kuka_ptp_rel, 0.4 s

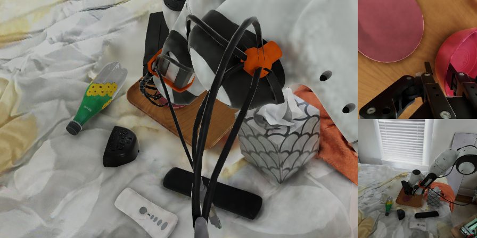R joints 42 64 -10 -86 -3 167 132, 642 411 18, 34 8 -94, 94 -3 34, 24. Camera -122 205 862, 57 23 -79, 13 -97 -18

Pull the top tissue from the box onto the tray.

PTP_REL {A1 1.23, A2 -7.31, A3 -0.63, A4 -7.19, A5 -0.41, A6 -0.42, A7 0.02}
GRIP(83.7)
